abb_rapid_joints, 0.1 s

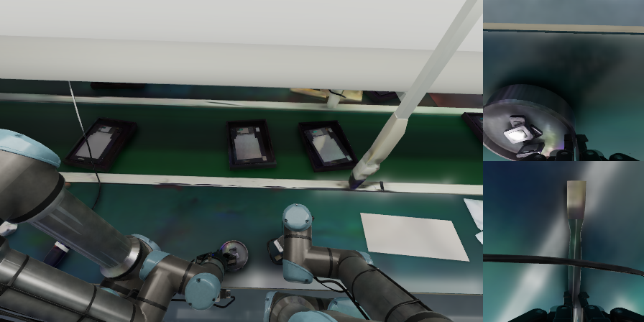R joints 85 -105 158 -154 -104 53, 272 -262 20, 15 -26 -95, 86 51 -1, 9. L joints -16 -107 157 -132 -56 -110, 216 36 39, 57 -4 -82, -1 100 -6, 6. Camera -84 -26 935, 62 0 -78, 2 -100 2
T_ROB_R: MoveAbsJ [84.9,-104.7,158.5,-153.9,-104.1,52.9], vmax, fine, tool0;
T_ROB_R: g_MoveTo 8.6;
T_ROB_L: MoveAbsJ [-16.0,-107.1,156.5,-131.9,-56.2,-109.5], vmax, fine, tool0;
T_ROB_L: g_MoveTo 6.2;

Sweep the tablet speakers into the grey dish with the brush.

T_ROB_R: MoveAbsJ [84.9,-105.7,158.1,-152.5,-104.1,52.9], vmax, fine, tool0;
T_ROB_R: g_MoveTo 30.9;
T_ROB_L: MoveAbsJ [-16.0,-108.2,156.2,-130.5,-56.3,-109.4], vmax, fine, tool0;
T_ROB_L: g_MoveTo 21.2;
